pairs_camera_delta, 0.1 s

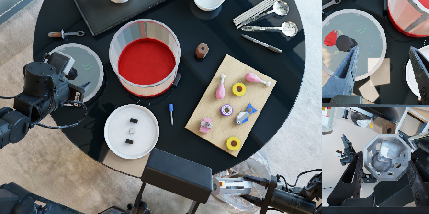R 252 244 892, -91 -28 29, -22 95 23, 50. L -224 -76 781, 27 -45 85, 91 42 -7, 64. Camera 960, 0 -16 -99

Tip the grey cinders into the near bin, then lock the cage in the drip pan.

R: position x=+2 y=+4 z=+12 rotation rx=-5.8 ry=-4.6 rz=+0.7 grip=-26 | L: position x=+0 y=+0 z=+0 rotation rx=+0.0 ry=+0.1 rz=+0.1 grip=+1
